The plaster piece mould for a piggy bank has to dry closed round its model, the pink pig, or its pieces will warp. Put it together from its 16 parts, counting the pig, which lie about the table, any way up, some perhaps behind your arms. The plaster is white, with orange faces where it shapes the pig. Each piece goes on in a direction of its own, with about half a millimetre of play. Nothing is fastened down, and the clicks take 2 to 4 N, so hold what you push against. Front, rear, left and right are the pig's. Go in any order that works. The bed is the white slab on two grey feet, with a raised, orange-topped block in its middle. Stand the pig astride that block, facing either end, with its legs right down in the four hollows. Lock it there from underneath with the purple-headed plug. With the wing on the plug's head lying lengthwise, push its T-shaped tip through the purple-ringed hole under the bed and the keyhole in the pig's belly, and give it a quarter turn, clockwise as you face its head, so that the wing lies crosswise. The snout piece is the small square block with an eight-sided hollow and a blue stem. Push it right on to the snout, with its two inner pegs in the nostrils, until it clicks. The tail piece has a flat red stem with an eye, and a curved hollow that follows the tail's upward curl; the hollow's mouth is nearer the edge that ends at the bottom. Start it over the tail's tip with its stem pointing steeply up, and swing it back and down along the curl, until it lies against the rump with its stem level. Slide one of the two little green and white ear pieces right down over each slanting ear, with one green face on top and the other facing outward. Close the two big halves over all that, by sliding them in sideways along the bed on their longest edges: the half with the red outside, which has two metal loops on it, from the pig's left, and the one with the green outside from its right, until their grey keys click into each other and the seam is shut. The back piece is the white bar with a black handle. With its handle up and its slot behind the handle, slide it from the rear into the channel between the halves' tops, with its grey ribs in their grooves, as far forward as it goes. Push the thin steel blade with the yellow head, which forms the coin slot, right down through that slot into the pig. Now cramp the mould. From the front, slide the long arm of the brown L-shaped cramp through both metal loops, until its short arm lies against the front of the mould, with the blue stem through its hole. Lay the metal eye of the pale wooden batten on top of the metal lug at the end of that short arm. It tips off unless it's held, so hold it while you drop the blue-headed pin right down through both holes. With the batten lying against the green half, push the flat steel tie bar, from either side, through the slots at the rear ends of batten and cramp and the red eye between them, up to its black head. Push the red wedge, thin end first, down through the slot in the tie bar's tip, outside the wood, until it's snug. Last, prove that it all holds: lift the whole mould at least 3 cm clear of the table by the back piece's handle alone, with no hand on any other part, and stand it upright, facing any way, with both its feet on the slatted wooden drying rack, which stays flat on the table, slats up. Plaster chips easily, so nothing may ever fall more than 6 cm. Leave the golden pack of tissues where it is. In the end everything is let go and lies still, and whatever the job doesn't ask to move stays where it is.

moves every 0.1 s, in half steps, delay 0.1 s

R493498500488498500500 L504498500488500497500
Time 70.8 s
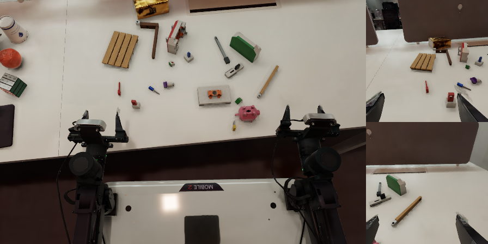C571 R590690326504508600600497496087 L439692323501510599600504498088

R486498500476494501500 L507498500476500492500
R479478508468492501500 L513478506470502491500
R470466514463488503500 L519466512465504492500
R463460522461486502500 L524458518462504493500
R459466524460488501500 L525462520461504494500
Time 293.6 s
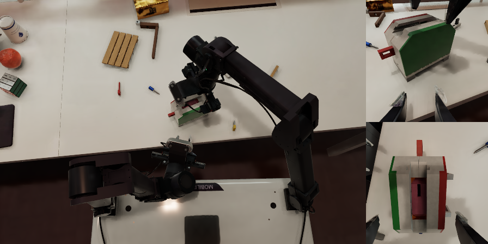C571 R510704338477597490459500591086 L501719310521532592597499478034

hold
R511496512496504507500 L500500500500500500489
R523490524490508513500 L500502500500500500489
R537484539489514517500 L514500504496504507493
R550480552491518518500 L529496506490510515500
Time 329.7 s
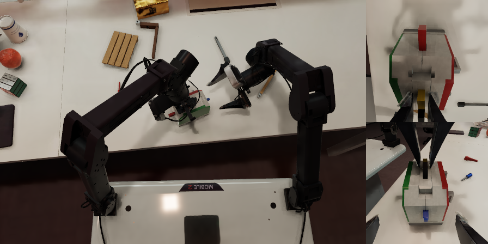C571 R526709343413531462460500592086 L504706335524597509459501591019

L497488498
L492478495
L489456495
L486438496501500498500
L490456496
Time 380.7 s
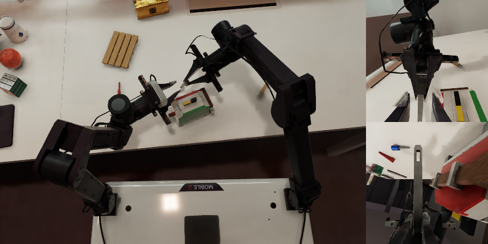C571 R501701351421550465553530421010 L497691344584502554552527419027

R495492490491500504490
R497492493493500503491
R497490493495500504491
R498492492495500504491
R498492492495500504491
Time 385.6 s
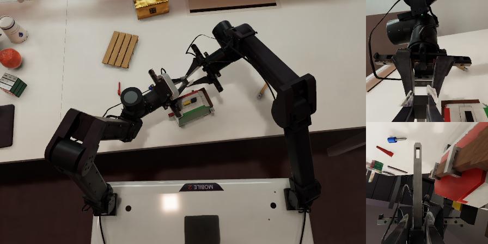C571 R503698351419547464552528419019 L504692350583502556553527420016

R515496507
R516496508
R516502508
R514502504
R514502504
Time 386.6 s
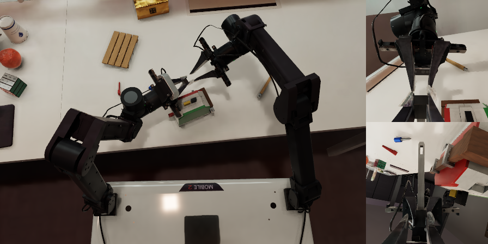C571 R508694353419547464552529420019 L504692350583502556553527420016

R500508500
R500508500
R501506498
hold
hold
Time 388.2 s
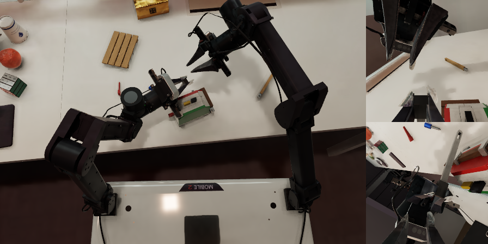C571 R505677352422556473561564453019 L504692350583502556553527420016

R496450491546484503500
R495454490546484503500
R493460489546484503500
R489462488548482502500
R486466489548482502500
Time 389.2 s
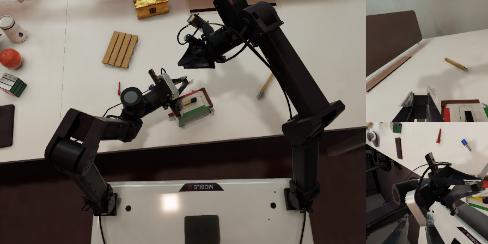C571 R499662344424564487561577519019 L504692350583502555553527420016

R481478486547482504500 L502514520485496502490
R480478487549482505500 L502530539469492504490
R480478487549482505500 L504528561457486504490
R480478487549480505500 L502524572453484504490
R478480486549480505500 L499520573454482502490
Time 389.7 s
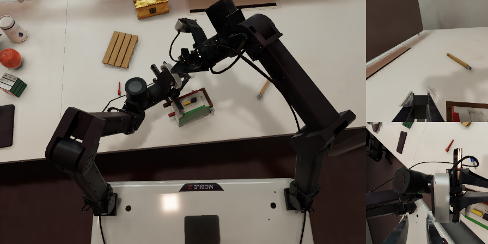C571 R494659337424564494552567552019 L506694359580515558557512419016

R479484485549482505500 L497526569454482502490
R478484482549482505500 L494530562453480504490
R478482482548482506500 L490530557453480504490
R478484482548482506500 L487534551455478505490
R479486480548482506500 L486536545455478505490
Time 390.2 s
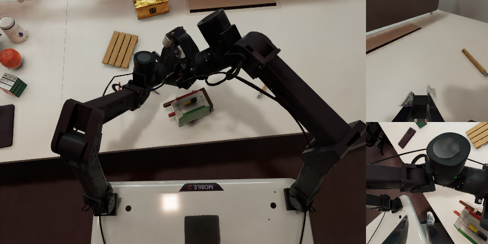C571 R489658330422563500539548579019 L505699374570536561568488428016

R480486478548482506500 L485536540455478505490
R482484477547484508500 L481534538457478504490
R482486477549484509500 L476534530456476506490
R483488475549484509500 L475532525456474506490
R484488476549484509500 L474532519458474507490
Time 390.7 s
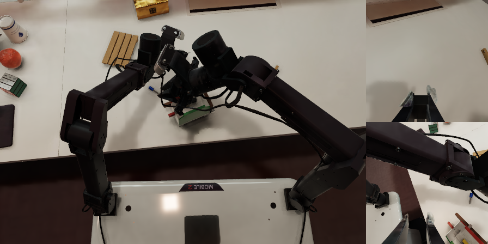C571 R485659321420560506522521595019 L502705384558558557580470448016

R484488476547486511500 L472532515458474507490
R487488475549486512500 L468532510459474510490
R488488474549488512500 L466528505459474510490
R488492474549490512500 L465526499459474510490
R488494474549490512500 L462524493458472511490
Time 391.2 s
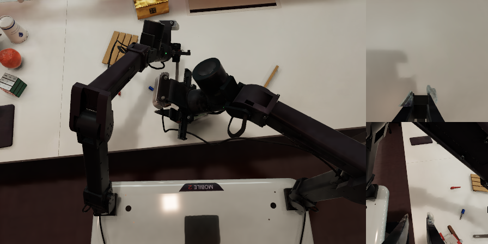C571 R483661311416553511507490599019 L496711388544576547590464474016

R490500475551494513500 L459522486458472514490
R492502476552496516500 L458520481460472515490
R492516479548504518500 L457518475460472515490
R494530480547510520500 L454516471462470516490
R500540493532518517500 L457510471467474515490
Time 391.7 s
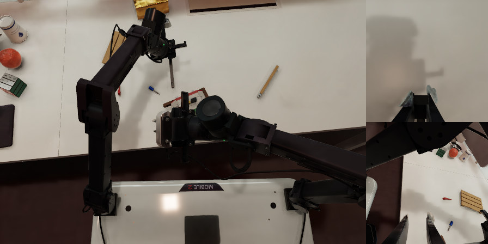C571 R482670302412543522502458591019 L487714386527591531595470503016

R504542505519524519500 L462506469471478513490
R507542511509530520500 L466504472474482512490
R504520512506524518500 L474504477482488510490
R506522520497526517500 L471504475481486512490
R509534527490532520500 L467504474477480514490
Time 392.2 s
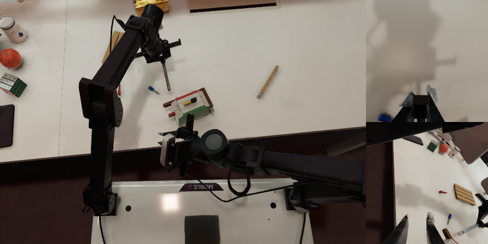C571 R484684301414535536517452586019 L481715382517596520596479519016

R510536525489530514500 L468504473478482512490
R513534529485532517500 L463514465476480516490
R517536534482538522500 L457520464472478518490
R524550536478542524500 L466522441472480518490
R527546536477542526500 L475522419472482518490
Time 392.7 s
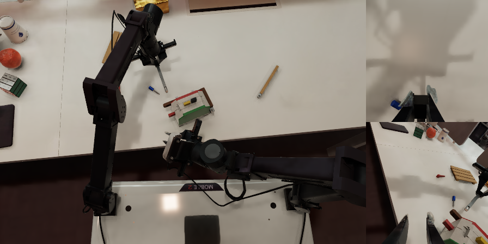C571 R489699305422536551539465585019 L474719376505600505593493536016

R530538535480542528500 L487506442484490511490
R535536534480542528500 L497490475494496506490
R525514525489530521500 L495488490
R525508520490526520500 L492490490
R528510520492526521500 L492490490
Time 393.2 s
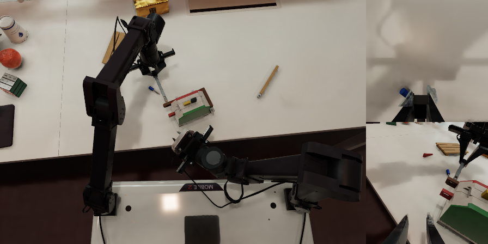C571 R495709310430535563561482577019 L474720370502600499592499540016

R532520520491528518500 L492490490
R520504517495520516500 L493492493
R517496515497518517500 L497494498
R518498513498518515500
R522502514497518512500
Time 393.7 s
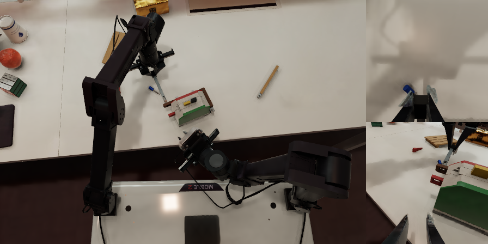C571 R500715311436535568570491571019 L473719369500600498592501540016

R518498513497516512500
R516498512497516512500
R516498512499516513500
R518498513500516512500
R516494512500514512500
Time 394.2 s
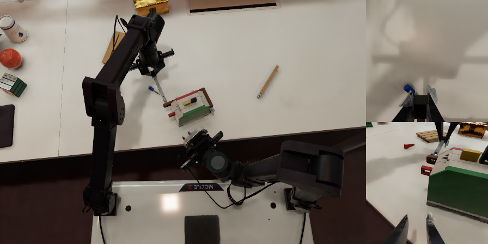C571 R503718312439535571575496566019 L473719369500600498592501540016

R510492511501512510500
R506490509502510508500
R506488509503508507500
R505486508503508507500
R505486508503508507500
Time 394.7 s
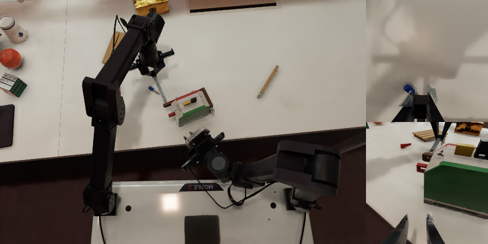C571 R504718312440535572576498565019 L473719369500600498592501540016

R506488509503508507500
R503490507501506506500
R502494504
hold
hold
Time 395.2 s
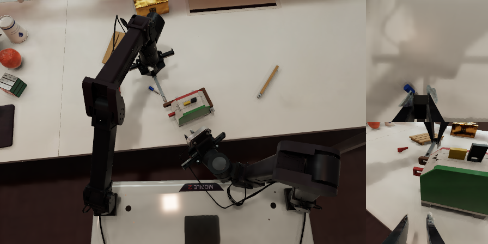C571 R504717313442532575579499562019 L473719369500600498592501540016

hold
L501500498502500501490
L501500498504498500490
L502498497
L505494496
L507496493
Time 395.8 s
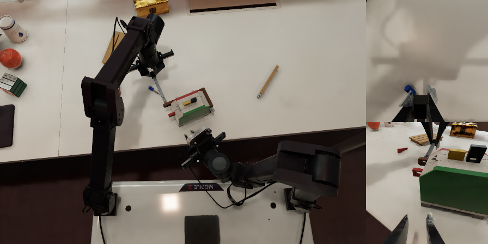C571 R504716313442532575579499562019 L473719368500600500591500541016

L509498489
L507498488
L507498485
L507498485500500500490
L508500484
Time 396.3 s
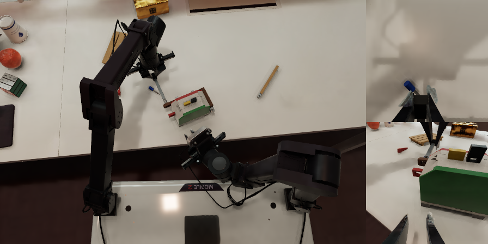C571 R504717313442532575579499562019 L474719367499600501591500542016

L507502485
L505502492
L504502493
L503502495
L503502495
L503502495
L502502497
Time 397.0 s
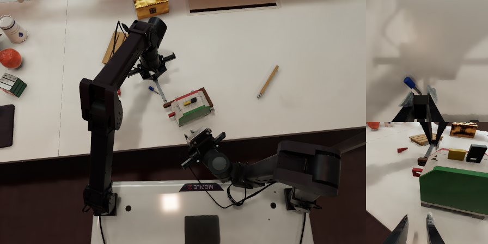C571 R504717313442532575579499562019 L474719365500600500591500541016

hold
hold
hold
L507500485
L514500473
L514502473
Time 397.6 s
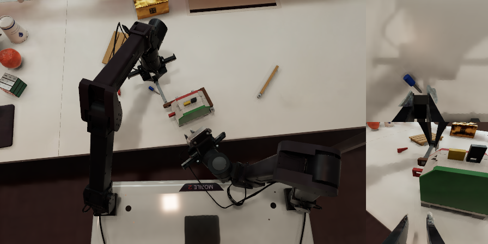C571 R504717313442532575579499562019 L476719361500600499591501541016

L510500480
L507500485
L506500487
L507500488
L505500489
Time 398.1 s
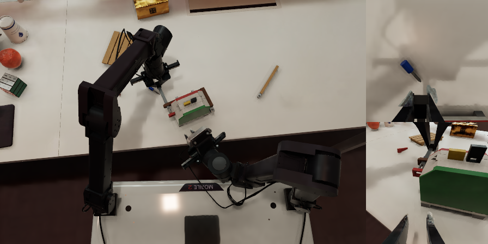C571 R504717313442532575579499562019 L478719358500600499591500541016

L505500489
L504500486
L503500492
hold
hold
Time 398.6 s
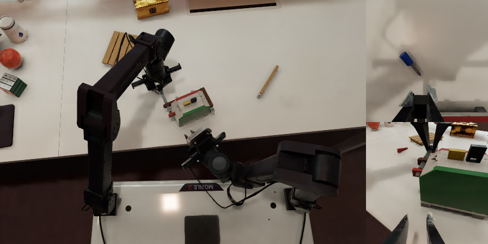C571 R504717313442532575579499562019 L479719355500600500591500541016

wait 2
L506500487
L514502473
L519502462
L518502464
L513502472
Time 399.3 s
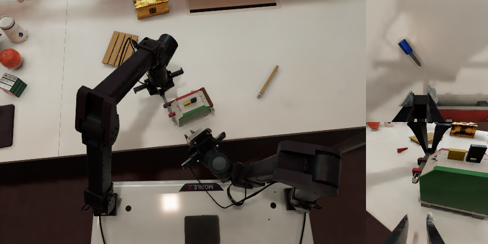C571 R504717313442532575579499562019 L482719349499600500591501541016

L511502479
L509502482
L509502482
L508502486
L507502485
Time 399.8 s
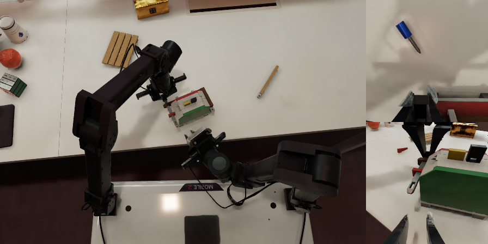C571 R504717313442532575579499562019 L483719346499600501591501541016

L508502484
L508502484
L505502489
L503502492
L503500495
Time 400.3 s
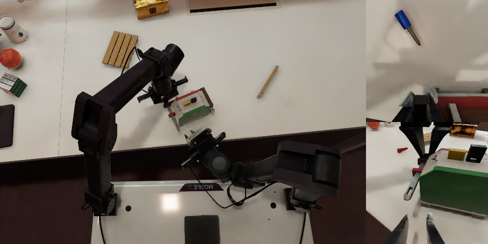C571 R504717313442532575579499562019 L484719343499600501591500541016

L503502495
L502502497
L502502497
L502500497
L502500497
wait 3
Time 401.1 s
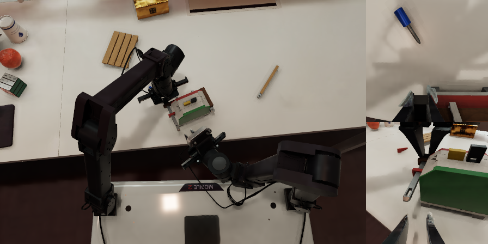C571 R504717313442532575579499562019 L485719343499600500591500541016

L500500500500500500514
L500502500500500500512
L500500500500500500510
hold
hold
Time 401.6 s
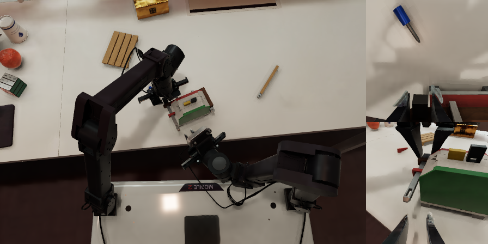C571 R504717313442532575579499562019 L485719343500600500591500541026

hold
L497490501
L497478498
L498456499
L501438503
L501456503
L498482499
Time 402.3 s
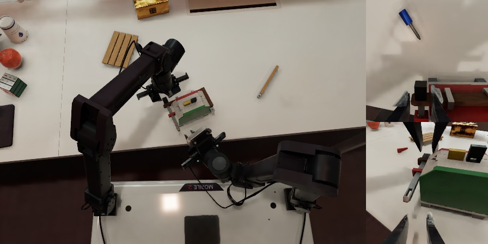C571 R504717313442532575579499562019 L485711343500600500591500541026

L498496496
hold
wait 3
R503482511503500502506
R505462522504502505506
R512430538507506511500
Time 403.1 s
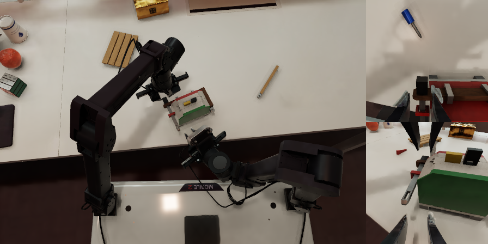C571 R505713316443530576580500560024 L485710342499600500591501541026

R516412546509506515500
R524406548512508515500
R526410545513508513500
R529418549509508508500
R529424556506508506500
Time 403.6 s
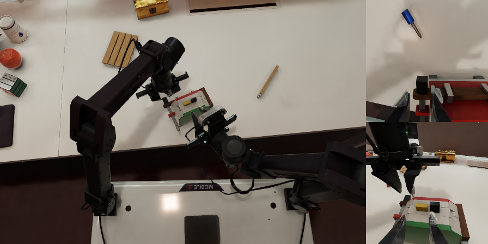C571 R512691328447515584585506552024 L485710343499600500591501541026

R523444561500508500500
R516464562494508494500
R511476559492506490500
R511484561489506491500
R513490567486506492500
